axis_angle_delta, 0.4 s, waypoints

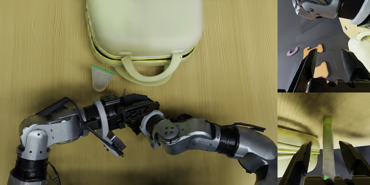R 297 74 73, 54 40 -74, -61 79 -2, 51. L 276 65 229, 32 -94 -11, 47 26 -85, 45. Camera 148 200 841, 23 -18 -96, -1 -98 19

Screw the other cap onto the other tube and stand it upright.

right position: -3.0 -3.9 -0.9; rotation: 0.10 0.92 0.39 16.5; gripper: 5.2
left position: 0.0 0.0 0.0; gripper: 4.6
